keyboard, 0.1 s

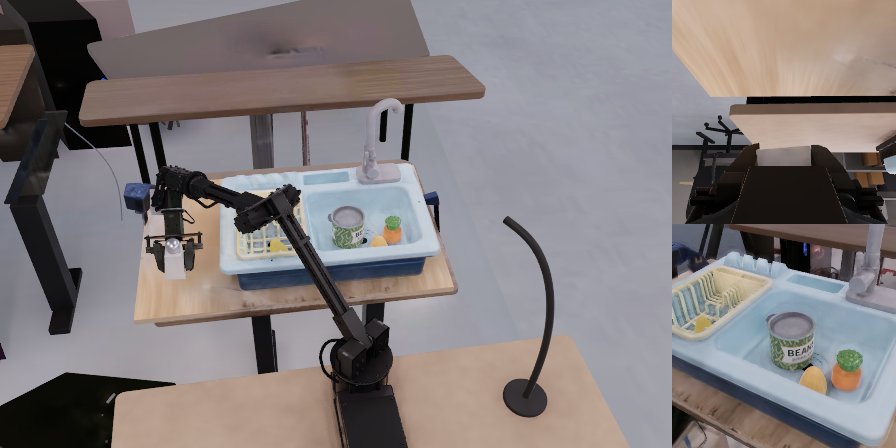R -281 874 866, 9 65 -75, 99 0 12, 35. Camera 927, 0 67 74, 100 0 0

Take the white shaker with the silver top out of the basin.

> f8 l1 x35
